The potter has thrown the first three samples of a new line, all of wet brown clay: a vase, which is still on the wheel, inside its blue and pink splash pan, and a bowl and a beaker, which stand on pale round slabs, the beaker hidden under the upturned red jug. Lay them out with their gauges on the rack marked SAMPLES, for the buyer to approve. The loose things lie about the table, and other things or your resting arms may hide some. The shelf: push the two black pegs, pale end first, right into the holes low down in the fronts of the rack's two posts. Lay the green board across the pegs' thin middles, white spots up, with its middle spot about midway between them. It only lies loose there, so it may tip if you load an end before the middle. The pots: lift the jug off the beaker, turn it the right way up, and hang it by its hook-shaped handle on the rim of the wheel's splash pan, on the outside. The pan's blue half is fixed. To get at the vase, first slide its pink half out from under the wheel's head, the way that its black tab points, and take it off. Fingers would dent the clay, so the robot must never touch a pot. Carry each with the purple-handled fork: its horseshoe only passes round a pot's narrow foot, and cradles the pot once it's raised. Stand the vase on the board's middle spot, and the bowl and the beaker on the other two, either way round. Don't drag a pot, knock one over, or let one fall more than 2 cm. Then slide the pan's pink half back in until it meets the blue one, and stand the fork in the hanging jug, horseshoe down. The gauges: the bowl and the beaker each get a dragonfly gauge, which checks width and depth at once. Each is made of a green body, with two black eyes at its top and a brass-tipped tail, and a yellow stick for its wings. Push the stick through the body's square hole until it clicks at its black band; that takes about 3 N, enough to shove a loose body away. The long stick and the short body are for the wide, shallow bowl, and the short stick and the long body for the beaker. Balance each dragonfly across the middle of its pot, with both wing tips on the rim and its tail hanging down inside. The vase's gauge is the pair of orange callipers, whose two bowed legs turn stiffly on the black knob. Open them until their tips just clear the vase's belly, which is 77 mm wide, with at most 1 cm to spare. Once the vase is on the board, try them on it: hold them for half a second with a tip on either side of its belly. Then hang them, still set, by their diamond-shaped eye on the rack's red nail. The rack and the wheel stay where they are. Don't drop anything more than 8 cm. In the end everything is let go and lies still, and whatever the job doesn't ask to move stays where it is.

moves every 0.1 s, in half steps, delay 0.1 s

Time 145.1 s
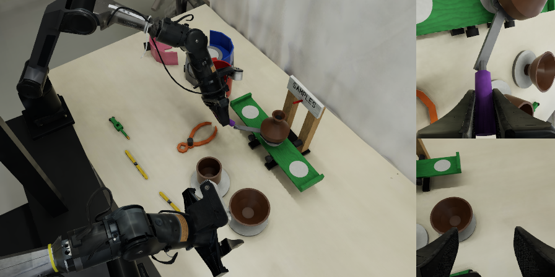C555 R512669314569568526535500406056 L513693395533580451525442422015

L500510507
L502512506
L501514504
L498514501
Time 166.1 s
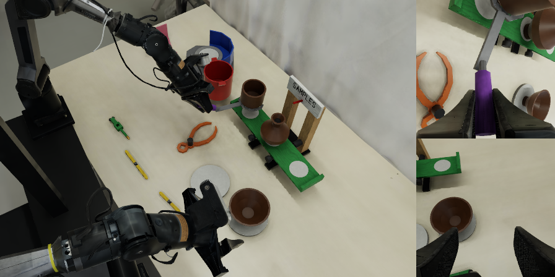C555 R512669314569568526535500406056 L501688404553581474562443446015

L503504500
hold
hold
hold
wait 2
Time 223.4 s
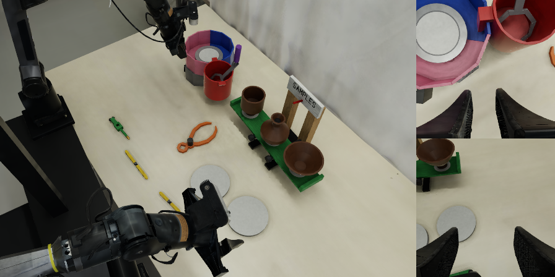C555 R512669314569568526535500406056 L484684452530595502513499401023

L498510451502478506500
L497514452504476505495
L499520446502474503495
L500526434502470503500
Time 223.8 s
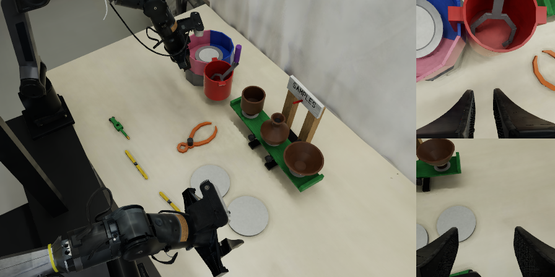C555 R512669314569568526535500406056 L487685441528596506525499403018

L496522455501476504500
L499524456502476503494
L503524450501474502494
L507524440502470499500
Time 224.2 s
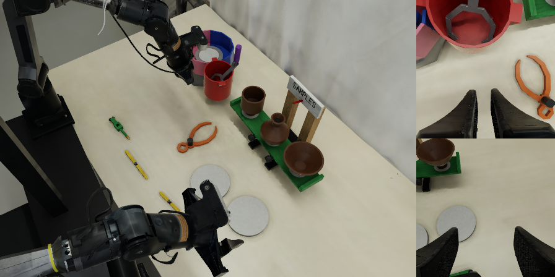C555 R512669314569568526535500406056 L489688430527596509538498407013

L506516458502478499500
L507518460503476500500
L508522454502474503500
L508530444502468503500
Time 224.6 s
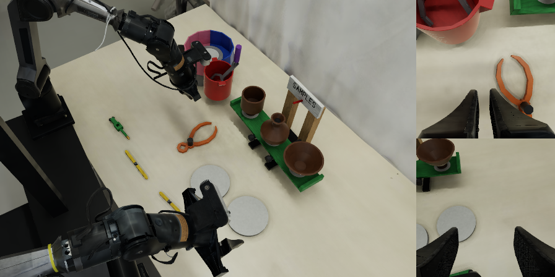C555 R512669314569568526535500406056 L491692419526596512550497413012

L499522466504476505500
L506522475502476506494
L514520482502476506494
L517522482500476507500
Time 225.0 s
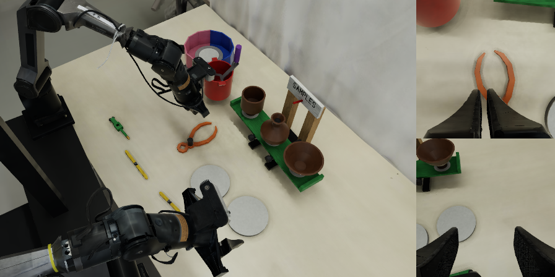C555 R512669314569568526535500406056 L494697409523596513561497421004

L512520486502480509500
L507514492503484508500
L504514505504488505500
L500514513504490505500
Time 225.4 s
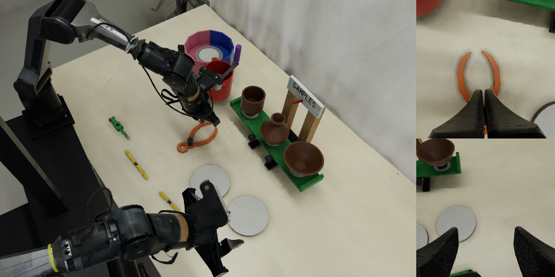C555 R512669314569568526535500406056 L498701404520597514568497427002

L497514520504492505500
L499512521505494504500
L500512523505494504500
L501510524505494504500
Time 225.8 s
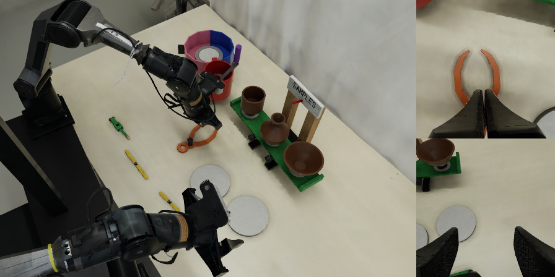C555 R512669314569568526535500406056 L498705404518597515570498429002

L502508526505494504500
L499502526504496502500
L497498522506496501500
L495496524506496501500
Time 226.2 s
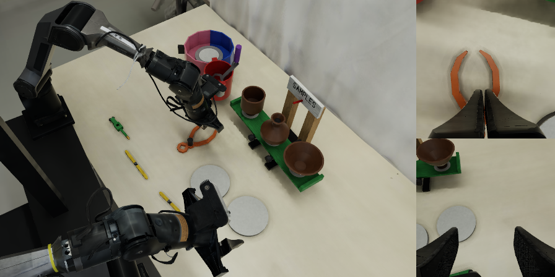C555 R512669314569568526535500406056 L499707404517597515571498429002

L495496524
L495496524
L495496524
L495494524
L495496524
L495496524
L495496524
L495496524
L495496524
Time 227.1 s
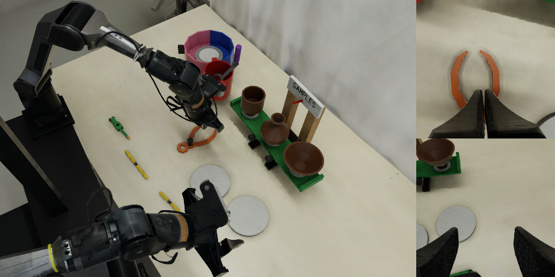C555 R512669314569568526535500406056 L499707404517597515571498430002

L494496519
L494496515
L493498508
L495496504
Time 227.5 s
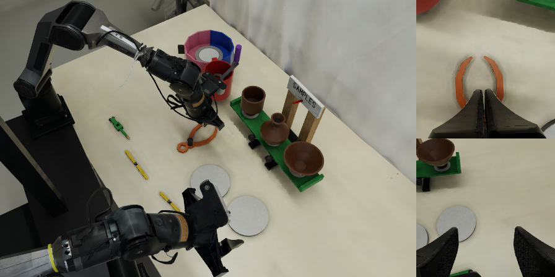C555 R512669314569568526535500406056 L499707406517597517572499430002

L494496502
L494496502
L494496502
L497496502
L497496502
L497496502
L497496502
L497496502
L497496502
L498496501
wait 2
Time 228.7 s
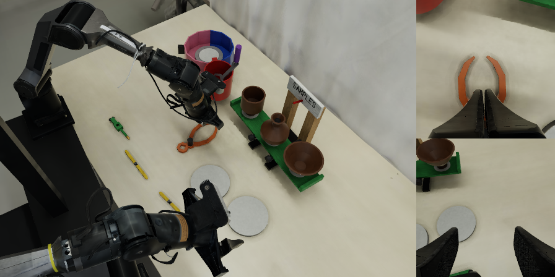C555 R512669314569568526535500406056 L499707407517597517572500431002

hold
L500524503500502503500
L502548509
L506568511
L510582513
L512570509
L509554506
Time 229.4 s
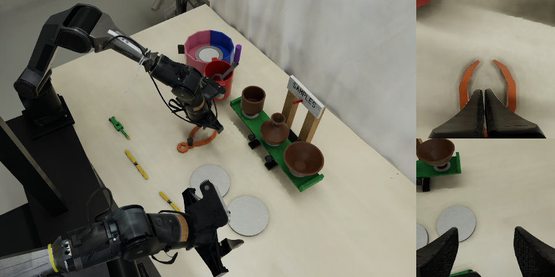C555 R512669314569568526535500406056 L499715409515597517572501431002

L507532500
L506520498
L503514498500500500540
L503514498500500500540
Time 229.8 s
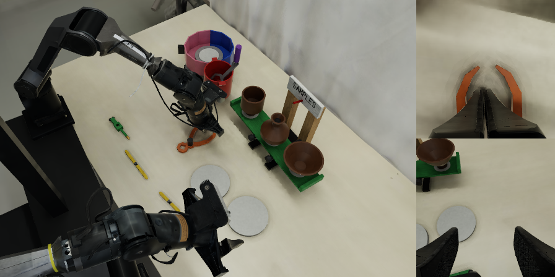C555 R512669314569568526535500406056 L499719410515597517572501430009

L503514498500500500526
L503514498500500500507
L502514496
L502514496
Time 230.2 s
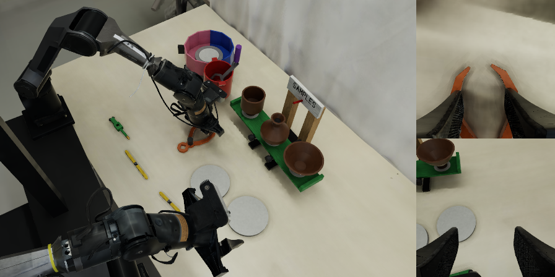C555 R512669314569568526535500406056 L500719410515597518572502430042

L502514496
L499508478498512501500
L498504464497520500500
L498502464499520498500
L496504458497522500500
L493502458497522500500
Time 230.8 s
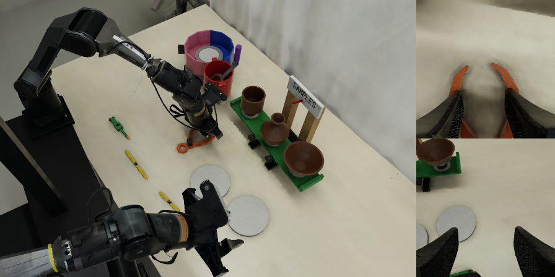C555 R512669314569568526535500406056 L499719408516597517567502426042

L493502460497522500500
L494502462499520498500
L496504465499520498500
L497504467499520498500
